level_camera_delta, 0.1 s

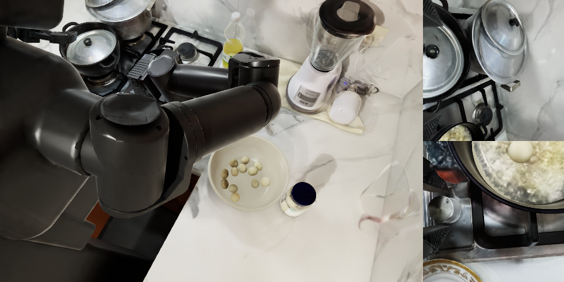R -191 817 518, -3 100 8, 87 7 -50, 45. L -461 618 711, 50 58 64, 77 2 -63, 103. Camera 870, -1 90 44, 100 1 0

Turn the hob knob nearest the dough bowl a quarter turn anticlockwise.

R499508500500500500501
